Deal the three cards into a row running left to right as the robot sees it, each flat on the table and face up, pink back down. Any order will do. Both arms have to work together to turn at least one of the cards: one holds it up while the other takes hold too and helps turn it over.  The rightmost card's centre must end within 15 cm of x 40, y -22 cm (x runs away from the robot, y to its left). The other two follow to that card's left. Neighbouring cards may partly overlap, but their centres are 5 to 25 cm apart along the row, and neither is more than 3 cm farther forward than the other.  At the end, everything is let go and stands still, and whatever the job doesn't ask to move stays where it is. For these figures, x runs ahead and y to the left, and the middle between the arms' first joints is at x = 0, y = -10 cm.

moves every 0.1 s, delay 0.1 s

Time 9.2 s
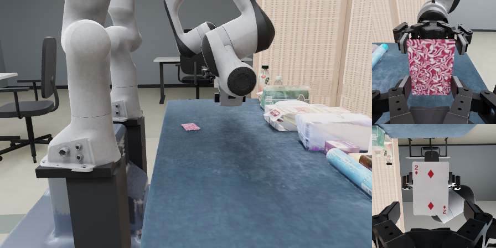C516 R531530512500504600400500500085e466428464 L531538519500529404400498500053e457425583

R502499507503500500500 L501497491497500498490
R501501507503500500500 L501498491497500498490
R501502507 L501500492497500499490
R501501504 L501498495
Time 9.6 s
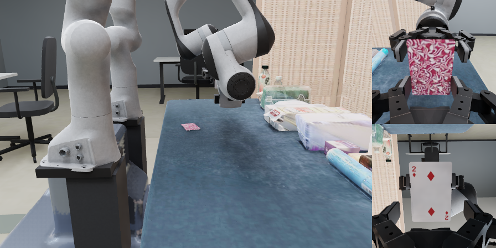C516 R532530515500501600400500500085e468429465 L532538517500526403400499500053e459426582

L501497497
L500498499
L500498499
L500498499
hold
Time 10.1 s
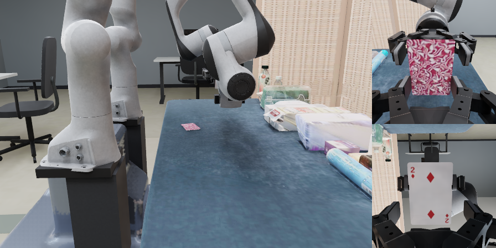C516 R532530515500501600400501500085e468430465 L532538516500525403400500500053e460426581

hold
hold
hold
R500500500501500500466
R500500500501500500466
